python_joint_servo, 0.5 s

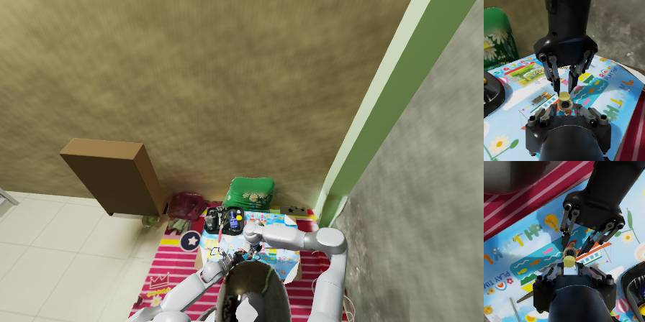R joints 31 71 -84 92 -6 -14 -68, 459 -35 27, 11 -7 -99, 48 88 -1, 23. L joints 56 -54 10 -108 -26 29 5, 441 -18 12, 56 -63 -54, -75 -67 0, 33. Camera -43 26 1274, 70 4 -71, 9 -100 3
right.servo_j([0.534, 1.231, -1.467, 1.600, -0.108, -0.250, -1.191])
right.gripper.move(0.023)
left.servo_j([0.982, -0.937, 0.178, -1.886, -0.452, 0.507, 0.093])
left.gripper.move(0.033)

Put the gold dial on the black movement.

right.servo_j([0.533, 1.240, -1.471, 1.616, -0.110, -0.265, -1.185])
right.gripper.move(0.017)
left.gripper.move(0.027)
